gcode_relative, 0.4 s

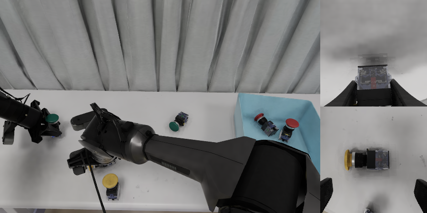R 346 126 83, 42 20 -88, 43 -90 0, 100. L 490 319 35, 28 -49 -82, 92 39 8, 36. Camera 4 -11 556, 75 -1 -66, -1 -100 1

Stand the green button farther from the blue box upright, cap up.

T1 G91 G1 X1.7 Y4.8 Z-6.3 A0.3 B-0.1 C0.4 S100.6
T2 G91 G1 X0.5 Y0.9 Z-8.3 A-1.4 B0.6 C1.5 S0.0
